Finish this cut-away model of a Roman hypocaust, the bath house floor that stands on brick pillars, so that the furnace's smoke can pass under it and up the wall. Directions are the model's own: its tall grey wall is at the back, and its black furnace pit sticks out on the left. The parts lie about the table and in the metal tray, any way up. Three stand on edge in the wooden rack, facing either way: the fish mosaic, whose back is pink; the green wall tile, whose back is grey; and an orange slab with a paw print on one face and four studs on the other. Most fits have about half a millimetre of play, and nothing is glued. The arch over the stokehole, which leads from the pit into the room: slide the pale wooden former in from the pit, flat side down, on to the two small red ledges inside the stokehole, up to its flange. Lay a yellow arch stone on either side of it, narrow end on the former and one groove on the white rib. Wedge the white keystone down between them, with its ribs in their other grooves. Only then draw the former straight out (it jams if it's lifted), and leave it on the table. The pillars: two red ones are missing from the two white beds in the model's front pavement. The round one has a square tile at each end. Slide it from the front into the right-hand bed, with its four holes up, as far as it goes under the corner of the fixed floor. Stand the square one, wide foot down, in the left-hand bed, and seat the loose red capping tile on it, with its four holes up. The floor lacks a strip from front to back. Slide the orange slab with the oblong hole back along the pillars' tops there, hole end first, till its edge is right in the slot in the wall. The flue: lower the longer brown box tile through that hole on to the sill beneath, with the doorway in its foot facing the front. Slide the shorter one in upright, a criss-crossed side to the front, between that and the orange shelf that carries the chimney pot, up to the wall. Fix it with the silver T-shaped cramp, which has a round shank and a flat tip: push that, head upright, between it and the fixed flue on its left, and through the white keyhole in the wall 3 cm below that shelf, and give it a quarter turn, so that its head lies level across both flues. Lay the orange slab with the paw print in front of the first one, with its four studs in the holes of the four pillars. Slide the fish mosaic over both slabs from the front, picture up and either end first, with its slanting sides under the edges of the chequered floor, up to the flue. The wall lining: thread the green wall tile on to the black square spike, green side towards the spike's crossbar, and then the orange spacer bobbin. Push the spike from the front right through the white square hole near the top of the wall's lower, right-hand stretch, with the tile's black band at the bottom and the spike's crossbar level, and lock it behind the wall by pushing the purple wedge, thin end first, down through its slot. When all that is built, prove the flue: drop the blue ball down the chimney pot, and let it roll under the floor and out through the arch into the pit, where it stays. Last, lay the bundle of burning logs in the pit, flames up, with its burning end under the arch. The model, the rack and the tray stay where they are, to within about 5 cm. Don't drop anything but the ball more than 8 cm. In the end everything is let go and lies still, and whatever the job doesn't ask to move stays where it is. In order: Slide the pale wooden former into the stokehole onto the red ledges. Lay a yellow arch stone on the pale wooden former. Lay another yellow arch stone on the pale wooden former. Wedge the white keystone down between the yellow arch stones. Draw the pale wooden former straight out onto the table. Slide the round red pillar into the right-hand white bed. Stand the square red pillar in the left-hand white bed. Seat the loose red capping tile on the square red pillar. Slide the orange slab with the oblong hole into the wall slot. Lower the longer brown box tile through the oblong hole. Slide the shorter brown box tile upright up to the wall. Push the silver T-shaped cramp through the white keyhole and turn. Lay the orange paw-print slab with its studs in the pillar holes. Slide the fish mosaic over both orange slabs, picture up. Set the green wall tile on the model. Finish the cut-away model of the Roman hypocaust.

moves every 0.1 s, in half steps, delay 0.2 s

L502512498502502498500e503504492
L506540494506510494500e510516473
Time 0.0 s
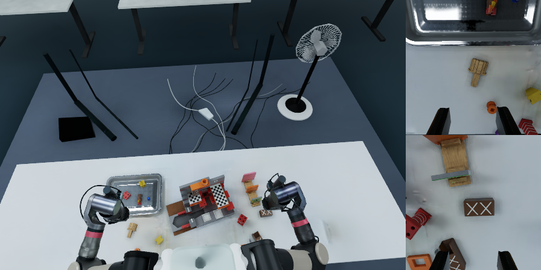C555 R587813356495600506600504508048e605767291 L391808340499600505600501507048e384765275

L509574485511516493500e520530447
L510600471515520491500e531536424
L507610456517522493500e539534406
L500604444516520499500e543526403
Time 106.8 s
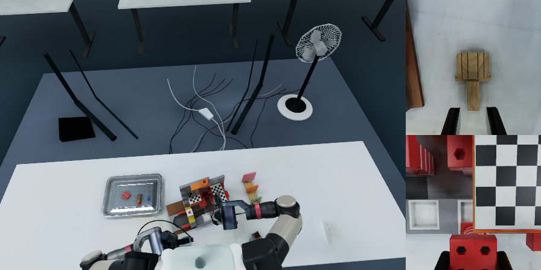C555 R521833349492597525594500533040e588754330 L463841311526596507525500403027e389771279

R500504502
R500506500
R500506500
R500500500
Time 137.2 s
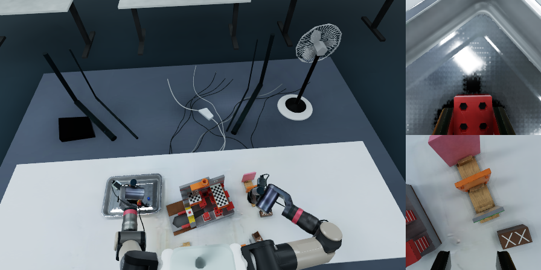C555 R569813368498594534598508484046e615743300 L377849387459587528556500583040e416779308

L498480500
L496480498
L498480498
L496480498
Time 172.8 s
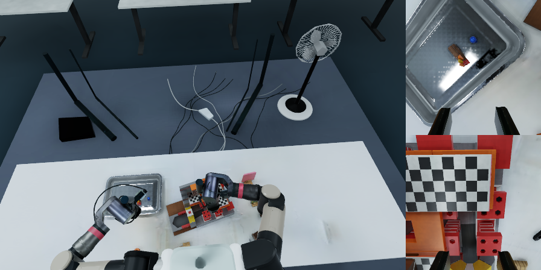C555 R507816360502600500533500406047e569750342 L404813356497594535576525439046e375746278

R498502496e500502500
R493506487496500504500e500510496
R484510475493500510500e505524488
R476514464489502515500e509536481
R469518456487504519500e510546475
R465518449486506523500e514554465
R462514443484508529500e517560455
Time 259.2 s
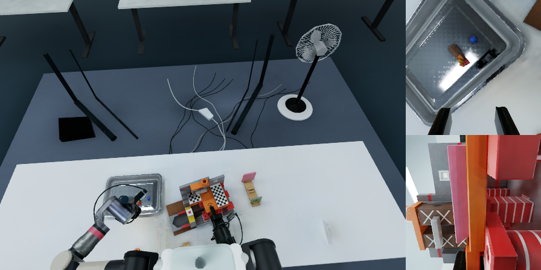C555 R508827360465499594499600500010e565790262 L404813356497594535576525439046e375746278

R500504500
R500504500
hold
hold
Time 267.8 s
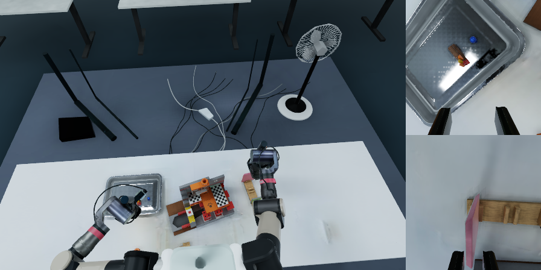C555 R568817408493599509523511403018e570759337 L404813356497594535576525439046e375746278

hold
hold
hold
R500510500500500500526
R498516500500500500526
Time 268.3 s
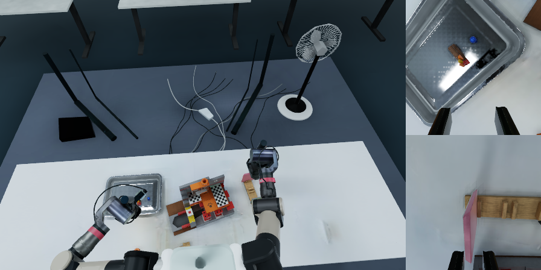C555 R568817408492599509523511403018e570758337 L404813356497594535576525439046e375746278

R498522500500500500515
R498520502
R500520502
R498518504
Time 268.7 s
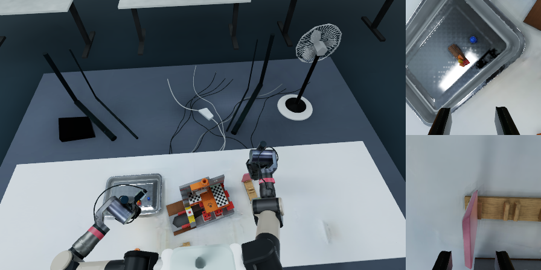C555 R568820408492599509522511403043e569759337 L404813356497594535576525439046e375746278

R498518502
R496518502
R498518502
R498518504
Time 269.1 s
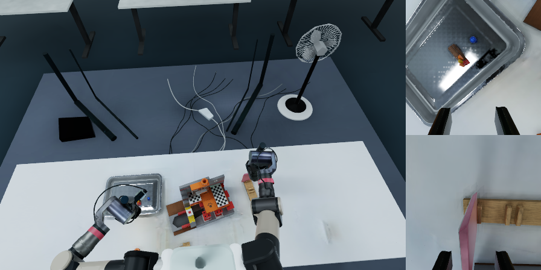C555 R568824408492599509522511403043e568758338 L404813356497594535576525439046e375746278

R498518504
R498516502
R498510502
R498504502
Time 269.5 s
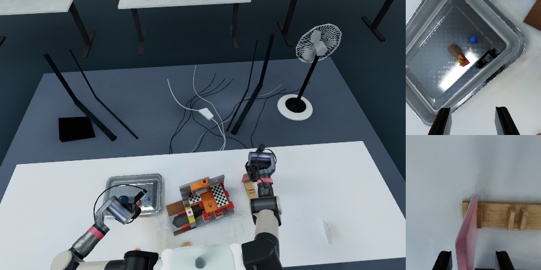C555 R567828408492599509522511403043e567758338 L404813356497594535576525439046e375746278

hold
R500500500500500500460
R500500500500500500460
R500492500500500500471
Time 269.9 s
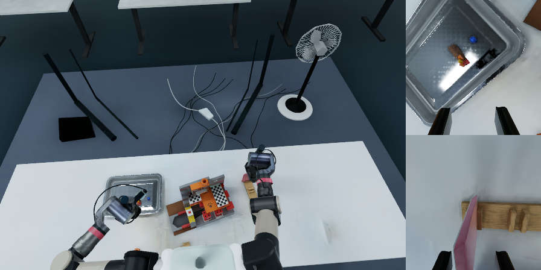C555 R567828408492599509522511403030e567758338 L404813356497594535576525439046e375746278

R500486498500500500491
R502482498500500500491
R504480498500500500491
R502480498
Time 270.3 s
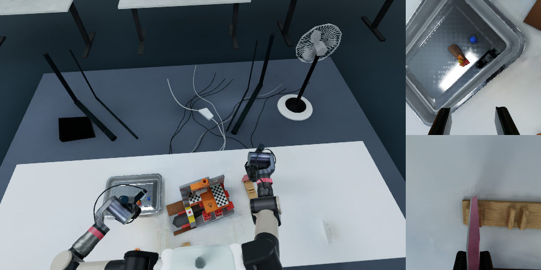C555 R567826408492599509523511403010e567758338 L404813356497594535576525439046e375746278

R502482496
R504484496
R504490498
R502496500
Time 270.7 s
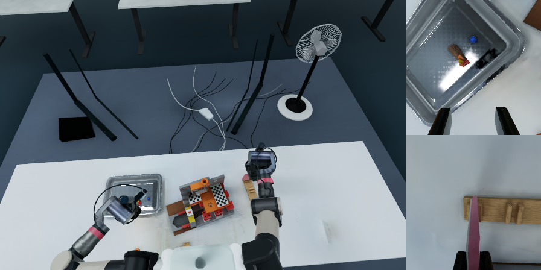C555 R567822408493599509523511403010e568759337 L404813356497594535576525439046e375746278

hold
hold
R502470500
R500440500
R502454504
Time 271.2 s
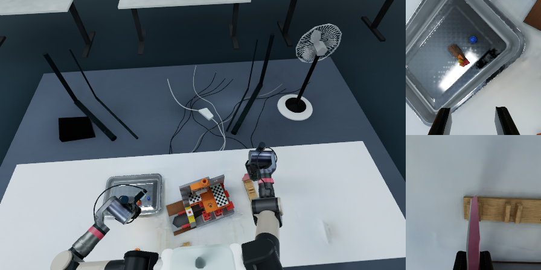C555 R567820407492599508523510403010e569758337 L404813356497594535576525439046e375746278

R500484502
hold
hold
hold
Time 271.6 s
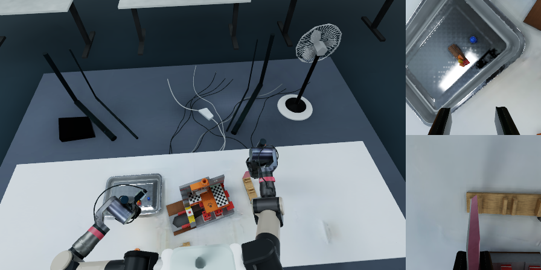C555 R567814408493599509523511403010e570758338 L404813356497594535576525439046e375746278

R504502498500500498491e500500500
R516506497499504492491e502504498
R531512492497510482491e502506496
R547514489500514472491e505512492
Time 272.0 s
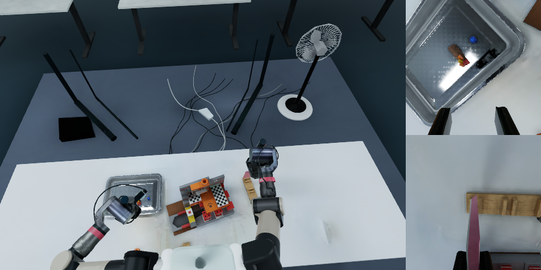C555 R568815408495599509522510403010e570758337 L404813356497594535576525439046e375746278

R559516488501514464491e507516488
R569514485503518458491e507516486
R575508487507520450491e507520484
R577500487512520445491e507522482
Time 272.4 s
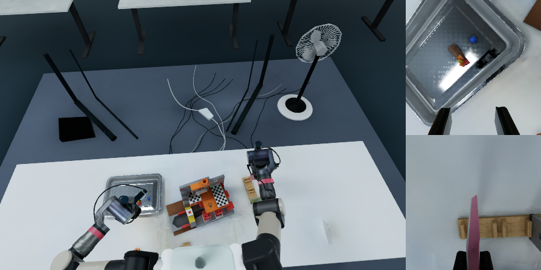C555 R580817405520598509512507401010e571761335 L404813356497594535576525439046e375746278

R573492489516518443491e510524479
R567482493524516442491e512526477
R557472494532512440491e512528473
R538464497538504443491e512530469
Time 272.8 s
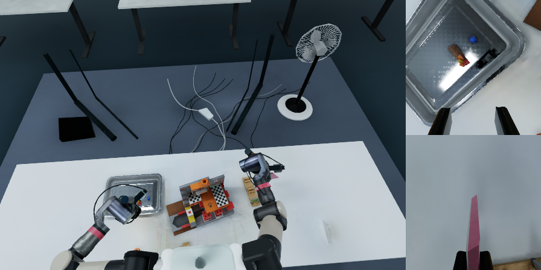C555 R595815404559579515501517402010e573766331 L404813356497594535576525439046e375746278

R518460499544498445491e512528467
R496458502550492449491e512526467
R472460500553482458491e512526465
R448462494555474466491e515526461
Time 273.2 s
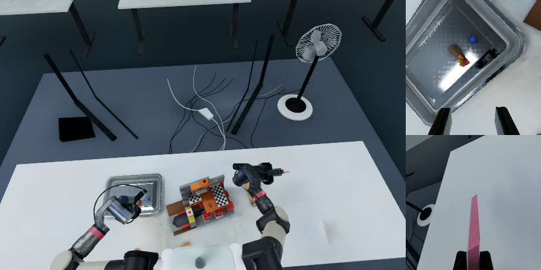C555 R599806404584542535512547413010e575772324 L404813356497594535576525439046e375746278

R427468487554468474491e515526459
R409476478555460482491e513524459
R398484465553454490491e515522455
R391490452548450499491e515520455
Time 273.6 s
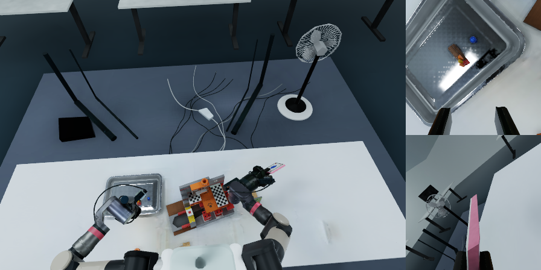C555 R585798402578505563540574446010e578777316 L404813356497594535576525439046e375746278

R386492442544448507491e515518457
R386496432537448515491e513516459
R391498422533448520491e513514459
R402498417529450522491e513510461
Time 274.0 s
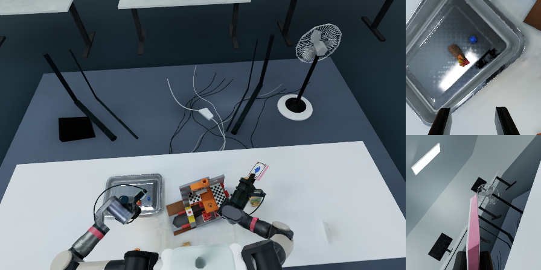C555 R562796391550482585547588490010e581780308 L404813356497594535576525439046e375746278

R412498416522454524491e512508465
R424496418518458525491e510506467
R435494425514462525491e510506471
R448492434508468523491e510504475
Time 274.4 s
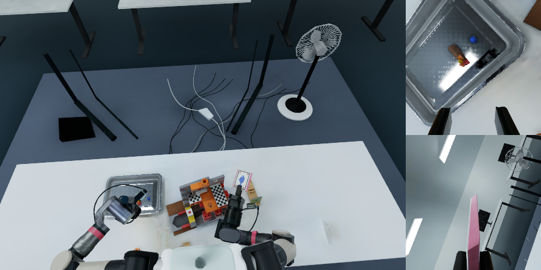C555 R543794374524472593528594521010e583782301 L404813356497594535576525439046e375746278

R460492445507476519491e507502480
R473496460505482514491e503502486
R484498475501490508491e503502492
R493498489e502500496
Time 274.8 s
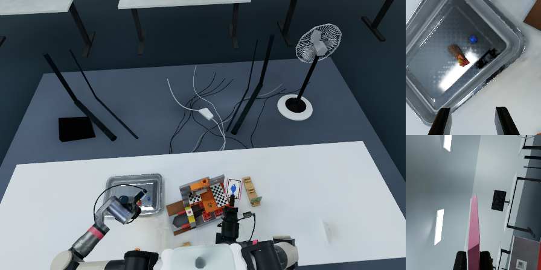C555 R534793363511469594510595530010e584783297 L404813356497594535576525439046e375746278

hold
hold
hold
hold
